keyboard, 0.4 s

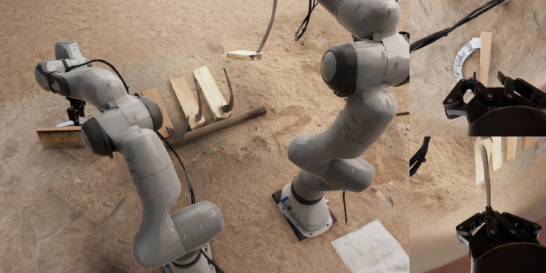R 284 657 1066, -28 86 43, -95 -30 -1, 4. L -545 1000 691, -13 93 -34, 2 -35 -94, 65. Camera 1132, 0 86 52, 100 0 0

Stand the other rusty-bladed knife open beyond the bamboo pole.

R> a51 f7 w14 i1 q6 x4
